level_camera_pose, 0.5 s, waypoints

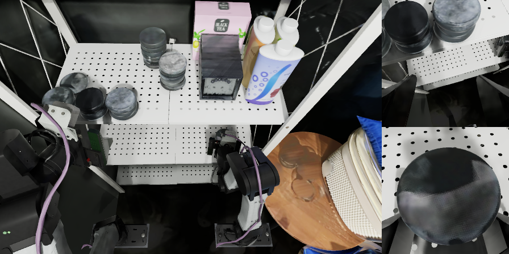R 165 911 412, 10 33 94, 99 -1 -11, 82. L -236 492 239, 23 38 90, 97 0 -25, 86. Camera 926, 2 88 48, 100 -2 0
R541728353510533594599499489082 L441623310523538590597500475086

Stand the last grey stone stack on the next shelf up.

R541719354509528596599501490068 L441623310523538590597500475087
